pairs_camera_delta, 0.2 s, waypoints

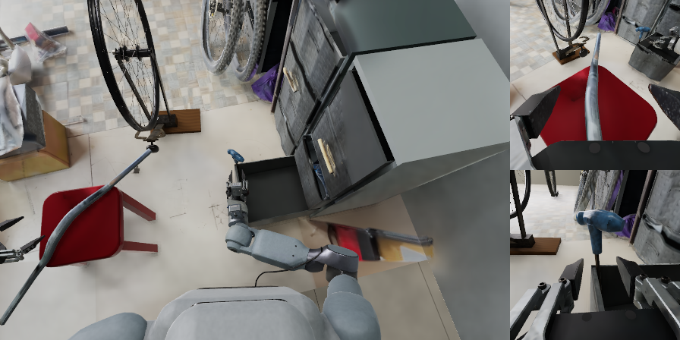R -76 9 1094, -5 -80 60, 100 -8 -2, 44. L -653 166 757, 49 -48 72, 84 48 -25, 101. Camera 1300, 6 -33 -94

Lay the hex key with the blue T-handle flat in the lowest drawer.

R: position x=-2 y=-1 z=+1 rotation rx=+0.0 ry=+0.0 rz=+0.0 grip=+1 | L: position x=+0 y=+0 z=+0 rotation rx=+0.0 ry=+0.1 rz=-0.1 grip=+1
